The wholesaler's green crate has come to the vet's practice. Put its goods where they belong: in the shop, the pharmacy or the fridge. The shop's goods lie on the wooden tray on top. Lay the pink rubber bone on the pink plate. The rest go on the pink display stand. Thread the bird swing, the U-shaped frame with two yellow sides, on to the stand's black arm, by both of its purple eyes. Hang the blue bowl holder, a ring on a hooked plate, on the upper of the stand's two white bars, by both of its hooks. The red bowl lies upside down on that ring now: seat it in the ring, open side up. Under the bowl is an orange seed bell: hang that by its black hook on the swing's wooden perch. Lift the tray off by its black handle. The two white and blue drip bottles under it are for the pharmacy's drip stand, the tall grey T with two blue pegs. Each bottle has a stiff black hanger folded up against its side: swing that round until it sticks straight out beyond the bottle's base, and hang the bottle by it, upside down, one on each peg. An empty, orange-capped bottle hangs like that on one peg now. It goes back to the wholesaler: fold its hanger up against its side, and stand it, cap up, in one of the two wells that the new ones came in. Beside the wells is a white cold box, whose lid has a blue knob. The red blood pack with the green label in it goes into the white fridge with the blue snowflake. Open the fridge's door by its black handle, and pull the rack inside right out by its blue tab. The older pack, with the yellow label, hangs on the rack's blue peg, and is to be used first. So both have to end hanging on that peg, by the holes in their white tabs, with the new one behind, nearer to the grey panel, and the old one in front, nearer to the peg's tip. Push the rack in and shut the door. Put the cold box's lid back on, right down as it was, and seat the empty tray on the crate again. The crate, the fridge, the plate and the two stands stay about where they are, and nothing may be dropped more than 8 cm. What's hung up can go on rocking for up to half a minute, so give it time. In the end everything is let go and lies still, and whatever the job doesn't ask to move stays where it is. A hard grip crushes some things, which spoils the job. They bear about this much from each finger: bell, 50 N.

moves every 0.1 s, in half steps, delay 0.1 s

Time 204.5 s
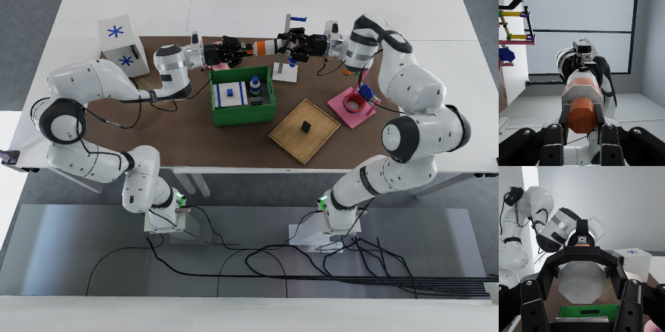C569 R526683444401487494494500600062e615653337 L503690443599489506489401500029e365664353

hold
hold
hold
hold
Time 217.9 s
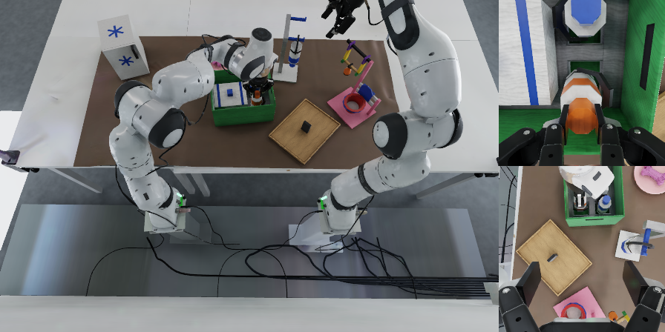C569 R564670446456590497493500600086e610653339 L510758441499600501599501510029e430661356

L510558506
L508558506
L508558506
L508558506
L508558506
L506532504
L504508504
L506498504
L510488506
L510488506
L510490504
L508494502
L508496502
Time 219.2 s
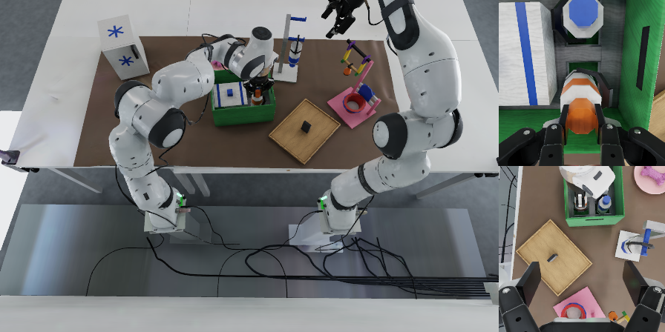C569 R564670446456590497493500600086e610653339 L511757442499600502599500510029e430661356

L506498502
L506498502
L506498502
L506500502
L504500502
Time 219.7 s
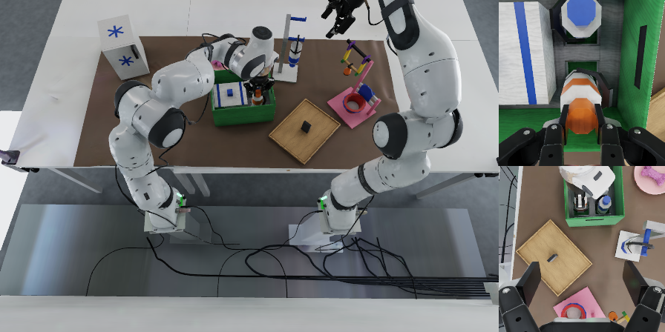C569 R564670446456590497493500600086e610653339 L511756442500600502599500510029e430661356

L502502502
L502504504
L502504504
L502504504
L502504502
L502504502
L502504502
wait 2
